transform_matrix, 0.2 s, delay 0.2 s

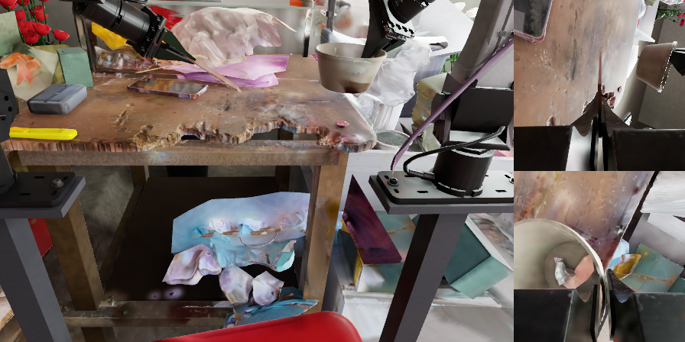R 360 -288 109, 54 46 -71, 41 -88 -26, 7. L 324 85 104, 47 -71 -52, 13 -53 84, 2. Camera -407 -2 274, 86 -7 -51, -6 -100 3
right matrix: 0.739 0.407 0.537 0.360 0.147 -0.875 0.461 -0.288 0.658 -0.261 -0.706 0.109; gripper: 0.007
left matrix: 0.872 0.125 0.474 0.324 0.463 -0.528 -0.712 0.085 0.161 0.840 -0.518 0.104; gripper: 0.002

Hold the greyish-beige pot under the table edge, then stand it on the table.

right matrix: 0.737 0.371 0.565 0.371 0.119 -0.894 0.432 -0.244 0.666 -0.251 -0.703 0.093; gripper: 0.000
left matrix: 0.897 0.033 0.441 0.309 0.406 -0.454 -0.793 0.116 0.174 0.890 -0.421 0.103; gripper: 0.000
